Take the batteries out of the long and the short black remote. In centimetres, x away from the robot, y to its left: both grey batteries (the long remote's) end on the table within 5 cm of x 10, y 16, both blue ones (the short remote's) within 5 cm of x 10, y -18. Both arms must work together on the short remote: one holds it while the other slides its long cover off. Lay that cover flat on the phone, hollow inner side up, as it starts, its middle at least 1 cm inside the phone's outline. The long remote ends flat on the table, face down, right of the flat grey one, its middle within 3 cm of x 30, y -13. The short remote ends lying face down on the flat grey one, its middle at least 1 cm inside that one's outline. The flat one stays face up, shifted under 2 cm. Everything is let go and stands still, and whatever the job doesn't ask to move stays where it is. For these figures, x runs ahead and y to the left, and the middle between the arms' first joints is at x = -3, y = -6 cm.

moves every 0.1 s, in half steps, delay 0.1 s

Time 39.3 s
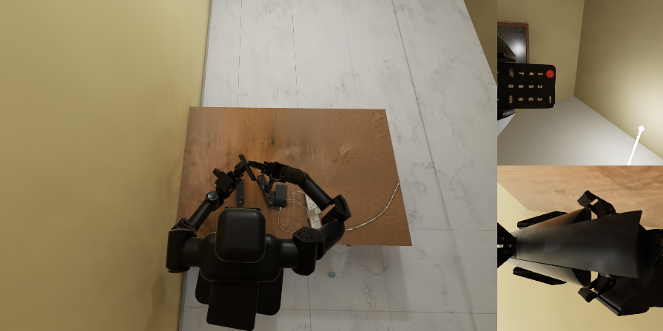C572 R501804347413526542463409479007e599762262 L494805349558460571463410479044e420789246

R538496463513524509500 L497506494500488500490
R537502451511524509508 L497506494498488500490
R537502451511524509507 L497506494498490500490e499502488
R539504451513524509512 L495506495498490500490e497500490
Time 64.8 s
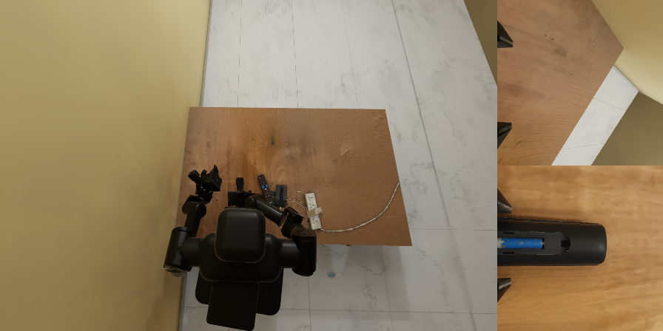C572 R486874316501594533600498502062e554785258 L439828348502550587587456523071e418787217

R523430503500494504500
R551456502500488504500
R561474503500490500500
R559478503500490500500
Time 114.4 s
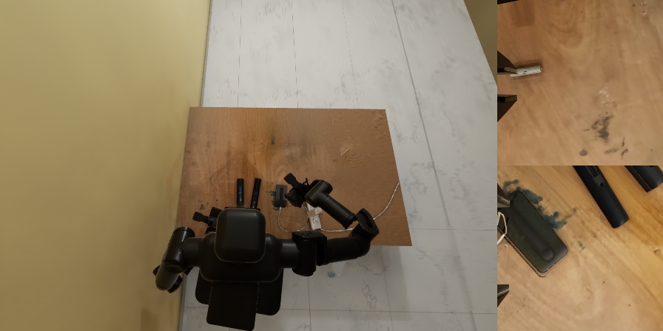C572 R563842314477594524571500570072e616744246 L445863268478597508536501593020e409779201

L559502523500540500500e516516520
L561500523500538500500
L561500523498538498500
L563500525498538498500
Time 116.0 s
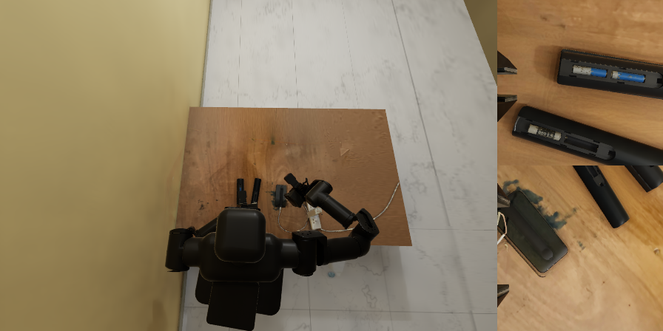C572 R563842314477594524571500570072e616744246 L495864286498598518600501507020e422790236

L540500515500524498500
L521500510500514500500
L519500508500510500500
L523500505500512500500
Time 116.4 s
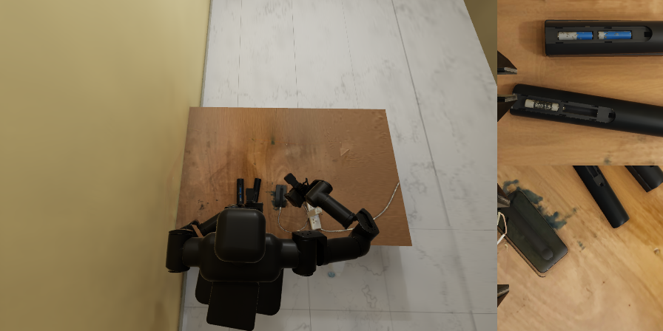C572 R563842314477594524571500570072e616744246 L500864288500598518600501495020e426790243

L523498507500512498500e506496534
L519500506500510498500e502494534
L513500509500510500500
L513502505500510500500
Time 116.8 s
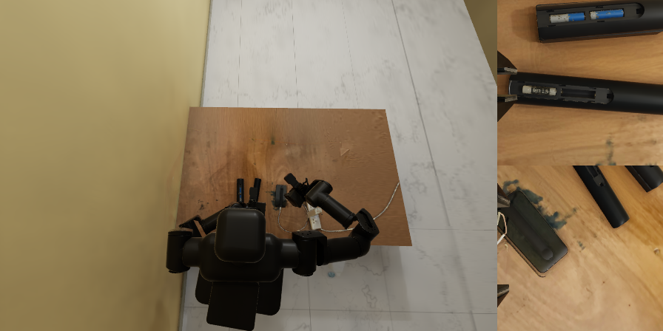C572 R563842314477594524571500570072e616744246 L504864289502598517599500488020e428789248

L517500506500510500500
L517498504500508500500
L508498503
hold
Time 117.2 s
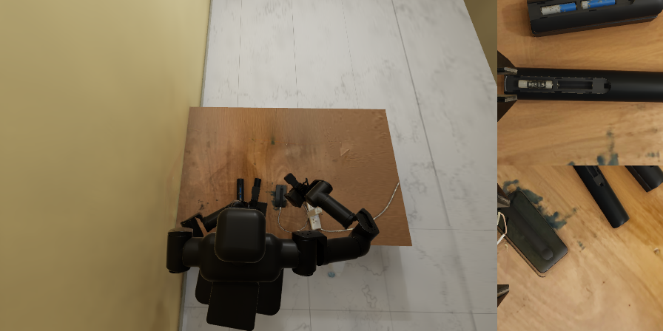C572 R563842314477594524571500570072e616744246 L506864290503598517599500483020e429789251

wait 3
L502518504
L503534508
L497536510
L497518506
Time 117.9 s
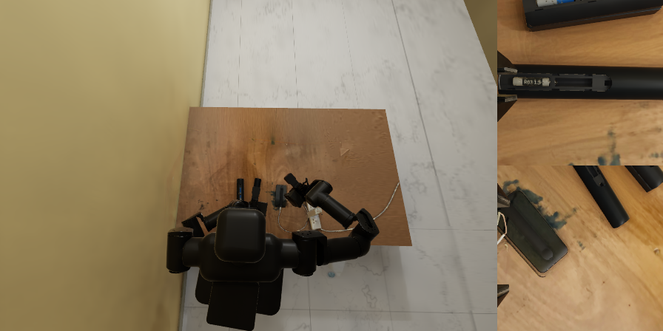C572 R563842314477594524571500570072e616744246 L506869291503599517598500482020e430789252

L499514506
L503516506e502496518
L501518506e500494520
L499516506
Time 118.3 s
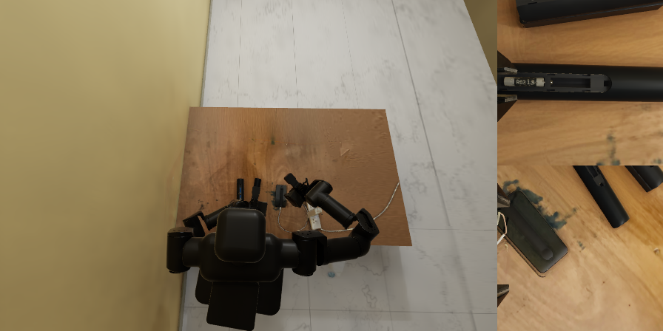C572 R563842314477594524571500570072e616744246 L507872291504598517598499482020e431788254

L495516505
L496516504
L500512504
L500508504500500500491
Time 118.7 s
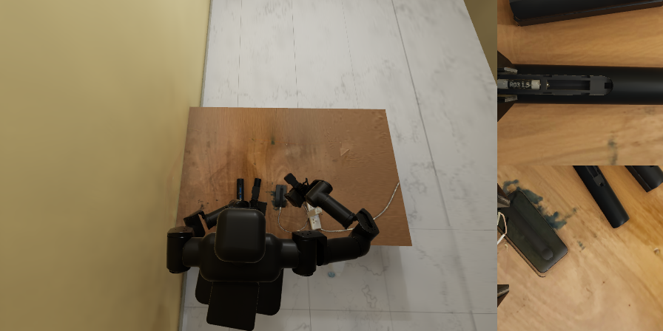C572 R563842314477594524571500570072e616744246 L506875292503599517598500482020e432788255

L500504504500500500491
L500502502500500500482e496496515
L500502500500500500487e496494515
L496502500502500502492
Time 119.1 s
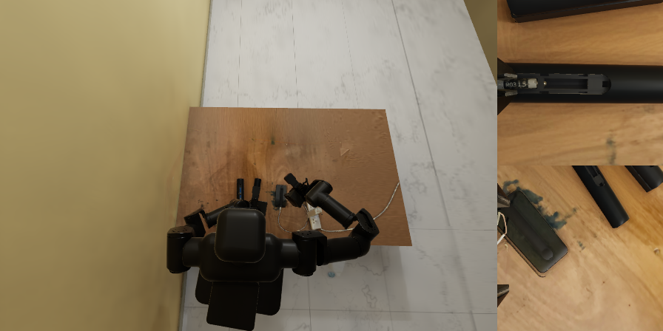C572 R563842314477594524571500570072e616744246 L507875292504599517598499482009e432788256

L496502500500500502492
L498502500500500500492
L496502500
L496502500
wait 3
L498486500
L498470500
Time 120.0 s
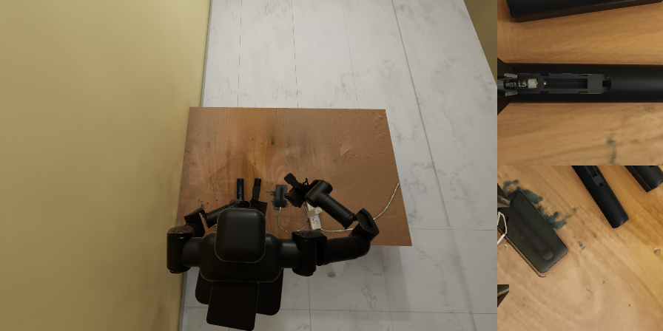C572 R563842314477594524571500570072e616744246 L506875292503598517598500482009e431787257

L500436500500498500492
L502412500
L489430495502486498492
L473460489504474498492
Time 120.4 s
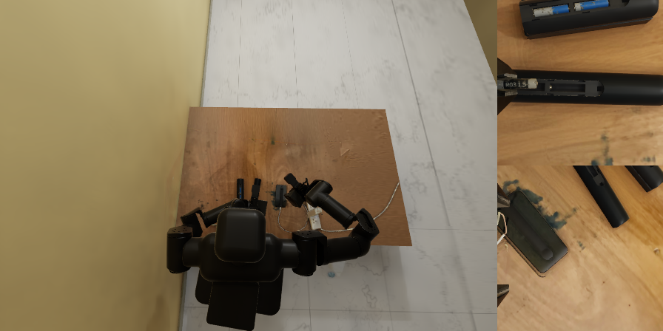C572 R563842314477594524571500570072e616744246 L505861292502598518599501487009e426787255

L453488479502466500492
L451496478502462500492e463504456
L451500478502460500492e467502456
L451500478502462502492
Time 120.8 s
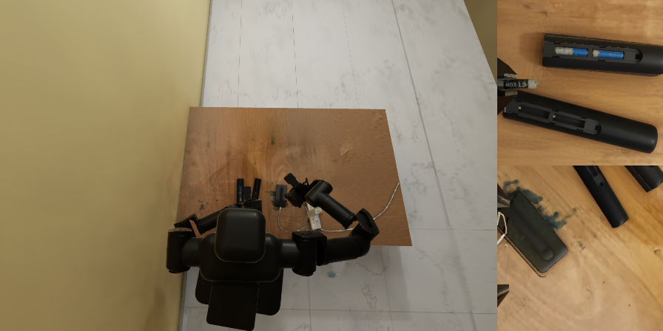C572 R563842314477594524571500570072e616744246 L494860289496598520599502514009e419788246

L451500476502462502492
L449500480502460500492
L449502478502460500492
L449502478502460502492
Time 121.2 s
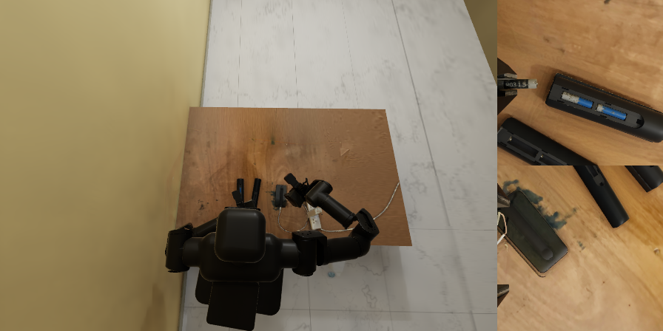C572 R563842314477594524571500570072e616744246 L484861285489598519591502541009e415788235

L449502478502462502492
L447500478502462500492
L447500478502460500492e499494440
L447502478502460502492e507494437
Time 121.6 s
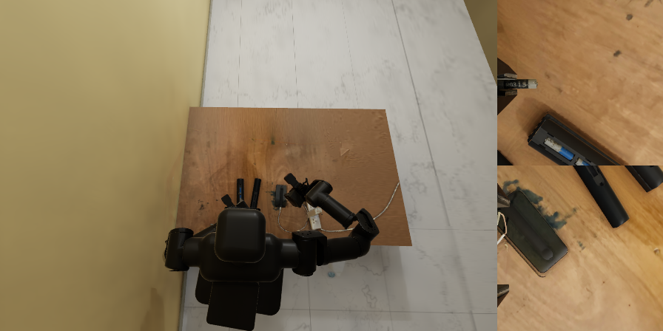C572 R563842314477594524571500570072e616744246 L472861281482597518576502564009e413787225

L449502478500460500492
L449502480500460500492
L450500482502460502492
L451500479502460502492e516492448
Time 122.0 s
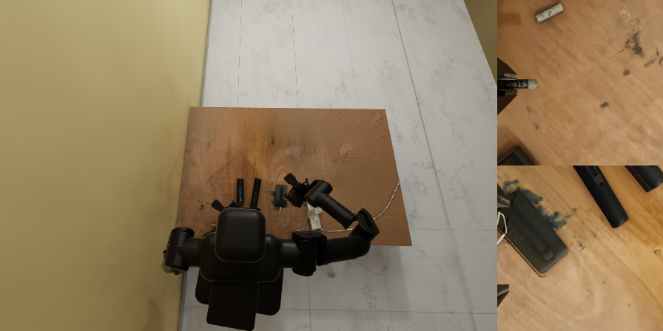C572 R563842314477594524571500570072e616744246 L461862277477596513555502583009e414786215

L451500479502460500492e520490447
L449502480502458500492
L448502482504458502492
L450502482504460502492
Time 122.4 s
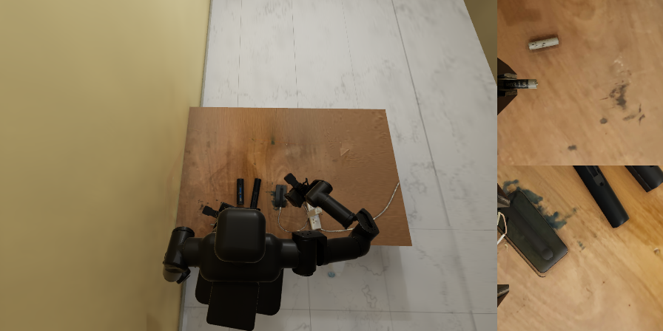C572 R563842314477594524571500570072e616744246 L450863273473596507529501596009e416784207

L458518483502466500492
L468534488502474500492
L485544490500486500492
L495542495
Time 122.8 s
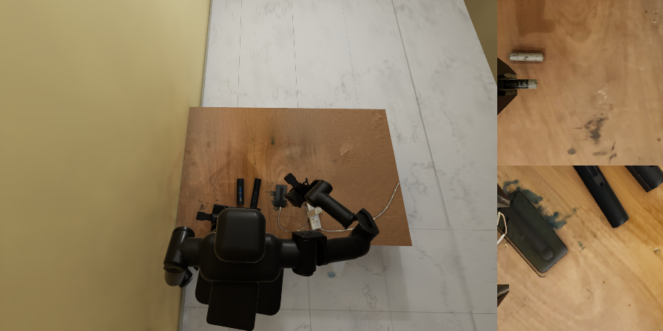C572 R563842314477594524571500570072e616744246 L443868271471596504511499599009e419783204

L502536498
L500528504
L502522502
L502516504
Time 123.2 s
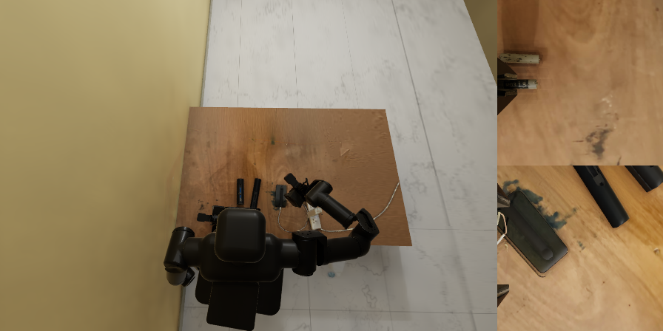C572 R563842314477594524571500570072e616744246 L443875270471596503511500599009e421784205

L504514504
L504512504
L504514504e492506519
L502514504e490506521
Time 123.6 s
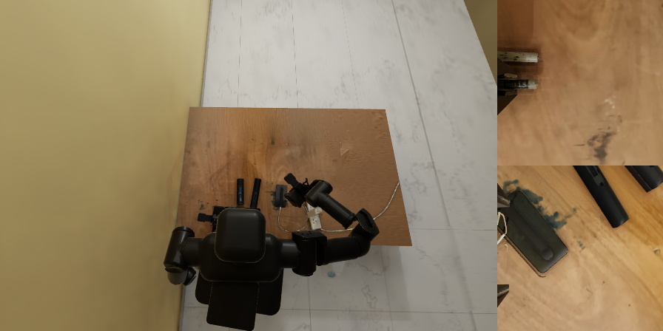C572 R563842314477594524571500570072e616744246 L443878270471596503510500599009e422785206

L502510504
L504504502
L504500502
L506500501
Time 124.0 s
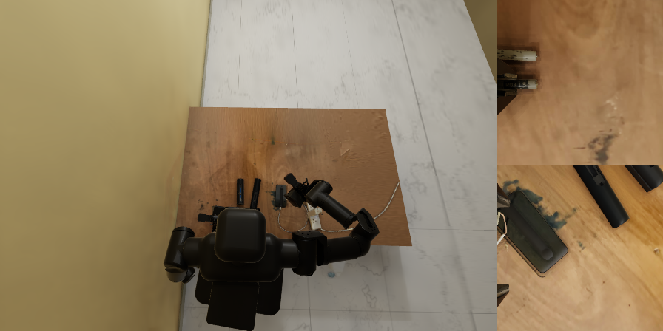C572 R563842314477594524571500570072e616744246 L443879270471596503511500599009e421785208

L506500501
L504500502
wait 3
R470508499500490500506 L500500500500498500514
R441518499500478498506 L500500500500498500508
R421522497498474498500 L500500500500500500505
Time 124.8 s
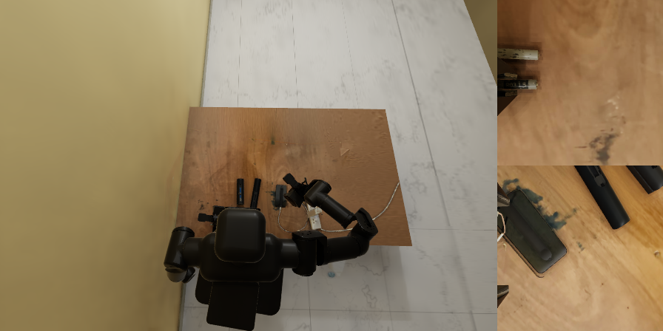C572 R558843314476595522566499575076e614747248 L443879271471596503510500599017e421785208

R421520497498474496507 L500486500
R423520499498472496506 L500474500e480498504
R425520499498472496505 L498468502e476496505
R427522498498474496508 L491468511500500500514
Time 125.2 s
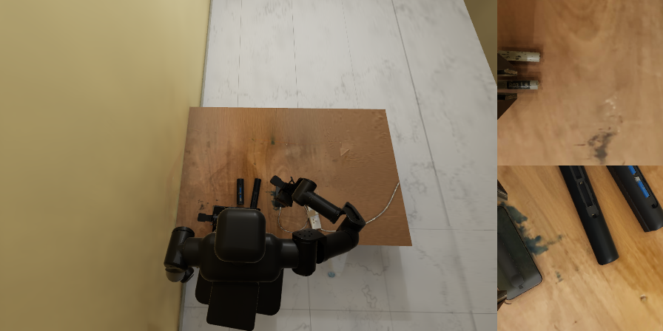C572 R543848314475596516551499586082e607755256 L443875270471596503510500600016e418785209

R427522498498474496507 L484464520500500500514
R427524498498472496505 L477462525502500500510
R428524500500472496507 L468464534502500500523
R430522500500474496506 L460468539502500500521
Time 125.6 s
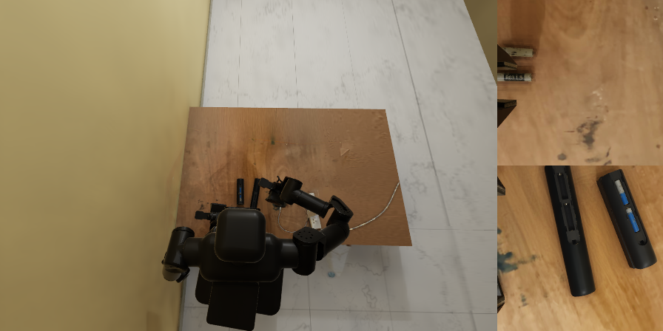C572 R529852313475596510533499594090e598760265 L439869274471596502510501599035e413784210

R431522498498474496505 L457468543502500502514
R431522498497472494508 L457468543502500502523
R430524500499472494506e438518539 L457468545502500500520e479494510
R430522500500474496505e436518536 L455466544500500500514e481494510
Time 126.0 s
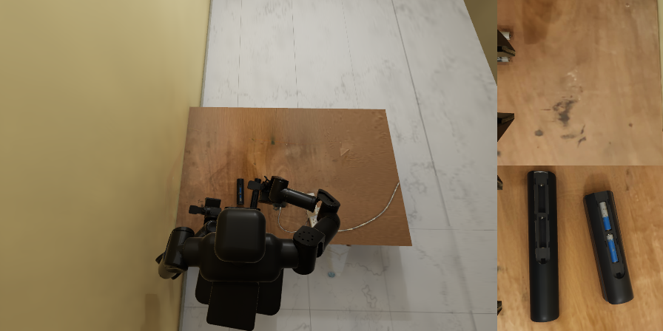C572 R515856313477597504515499599098e587764273 L431863283471596503511500599066e408783213

R431528498498478496506 L471478526
R434530500498480496505 L489492509
R438528501500482496500
R462520500500488498500
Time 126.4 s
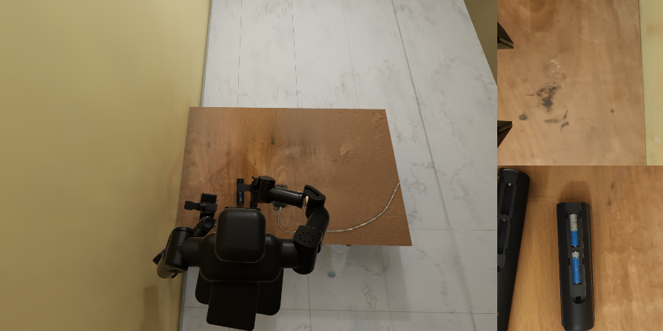C572 R501862313478598500500500600104e575767279 L427860286471596503510500599069e406782214

R472520499
R474524503
R470522499
R475520495
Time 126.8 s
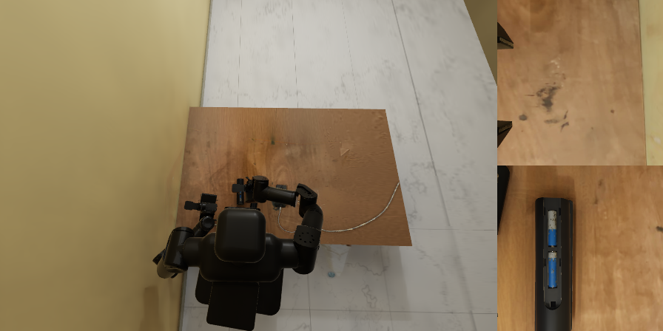C572 R495865313478598499498500600104e568768281 L427860286471596503510500599069e406782214

R483516496
R486514498
R488512499 Le511502491
R490512499 Le511502491
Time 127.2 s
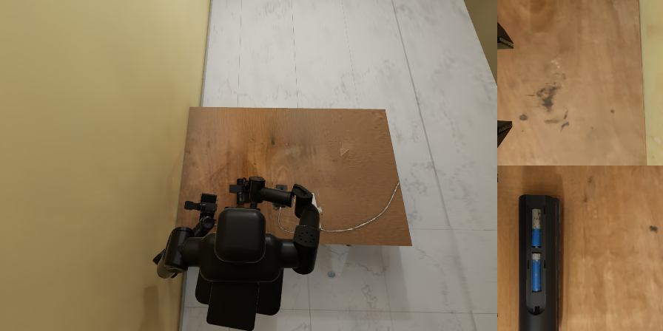C572 R491868313479598499498500600104e564770281 L428860286471596503511500599069e406783214

R490512497
R488512497 L496500500
R492508497
R498504498
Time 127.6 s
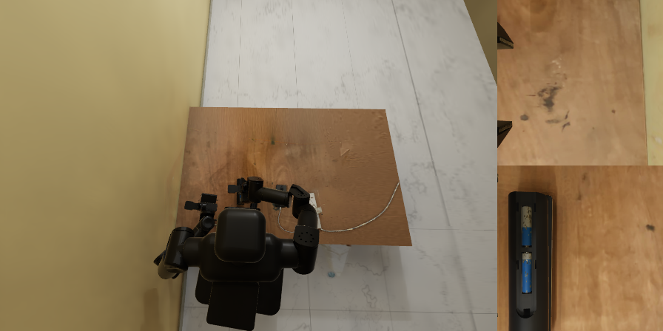C572 R489869313479598499498500600104e562770280 L428860286471596503510500599069e407783213

R502504498
R502502498
hold
hold
